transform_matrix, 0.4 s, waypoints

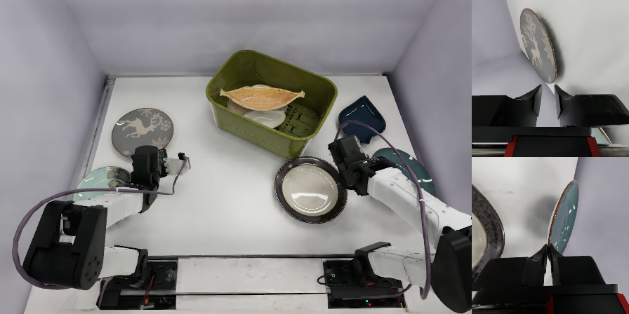R 226 -364 103, 40 -61 -68, 14 -69 71, 6. L 341 335 64, 80 16 -58, -56 -13 -82, 28. Camera -108 43 854, 49 0 -87, -1 -100 0
right matrix: 0.905 0.137 0.403 0.226 0.378 -0.693 -0.613 -0.364 0.196 0.707 -0.679 0.103; gripper: 0.006
left matrix: 0.205 -0.561 0.802 0.341 -0.979 -0.129 0.160 0.335 0.014 -0.817 -0.576 0.064; gripper: 0.028

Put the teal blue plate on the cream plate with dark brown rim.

right matrix: 0.911 0.114 0.397 0.227 0.370 -0.651 -0.663 -0.371 0.183 0.750 -0.635 0.112; gripper: 0.000
left matrix: 0.197 -0.582 0.789 0.341 -0.980 -0.115 0.160 0.337 -0.002 -0.805 -0.593 0.053; gripper: 0.029
